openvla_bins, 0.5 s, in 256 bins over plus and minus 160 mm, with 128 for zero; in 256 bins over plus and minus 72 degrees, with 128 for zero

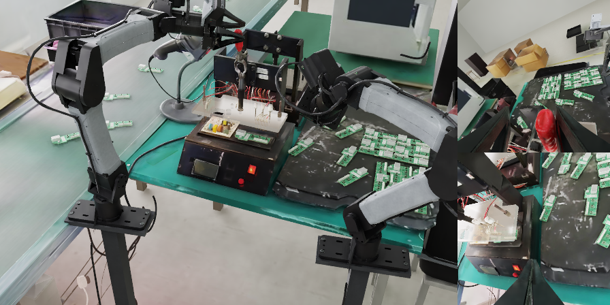R 203 -92 1238, -8 11 99, 87 49 1, 0. L 26 -303 1273, 99 11 12, -4 88 -47, 45. Camera 883, 0 -82 -58

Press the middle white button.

128 128 128 128 128 128 0 141 122 166 79 124 121 114
